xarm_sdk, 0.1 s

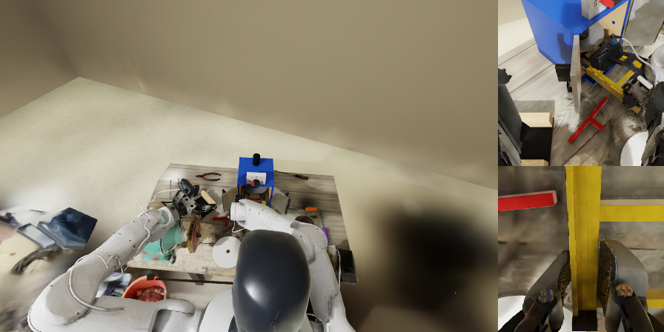R 476 78 39, 28 0 -96, 6 -100 1, 21. L 457 242 296, 73 -64 -24, -66 -75 0, 99. Camera -42 31 1106, 65 4 -76, 9 -100 2
right.set_servo_cartesian([475.9, 78.1, 38.6, 179.3, -16.3, 3.5])
right.set_gripper_position(146)
left.set_servo_cartesian([456.7, 242.0, 295.7, -179.1, -76.1, -42.5])
left.set_gripper_position(701)

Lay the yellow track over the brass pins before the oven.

right.set_servo_cartesian([475.8, 79.2, 30.9, 179.8, -16.1, 3.2])
right.set_gripper_position(0)
left.set_servo_cartesian([456.7, 242.1, 295.6, -179.1, -76.1, -42.5])
left.set_gripper_position(706)
